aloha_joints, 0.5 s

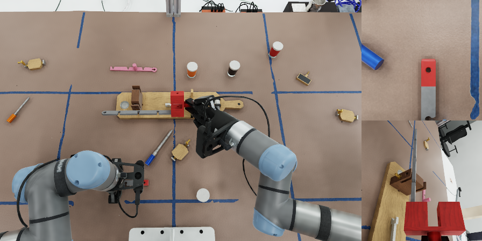R joints 19 -66 92 -19 65 -41, 464 -54 171, 68 59 -43, 54 -1 84, 18. L joints -16 -111 -107 -97 -99 10, 257 172 13, 0 0 -100, -100 0 0, 18. Camera 173 -11 813, 35 -2 -94, -2 -100 2
[-0.271, -1.943, -1.866, -1.695, -1.727, 0.182, 0.20, 0.340, -1.151, 1.607, -0.338, 1.132, -0.710, 0.21]

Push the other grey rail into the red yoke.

[-0.295, -1.954, -1.948, -1.588, -1.752, 0.204, 0.00, 0.340, -1.151, 1.607, -0.338, 1.132, -0.710, 0.00]
